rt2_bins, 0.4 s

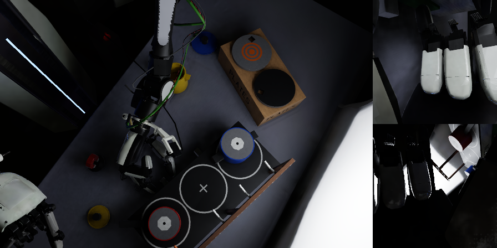R 319 -283 200, 33 6 -94, -93 -14 -34, 95, tips 39 131 71, 42 6 78, 22 74 7, 36 73 -8, 46 74 -26. L 442 -50 33, 57 -13 -81, -23 -97 0, 43, tips 47 -102 67, 47 -32 71, 24 -71 8, 36 -69 -6, 50 -67 -21. Camera 542 -80 833, -16 23 -96, 82 58 0

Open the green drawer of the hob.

0 128 128 128 128 128 128 0 128 128 128 128 128 128 128 128 128 128 128 128 128 128 128 131 127 123 128 128 128 148 128 128 128 128 128 128 128 128 128 128 128 128 128 128 128
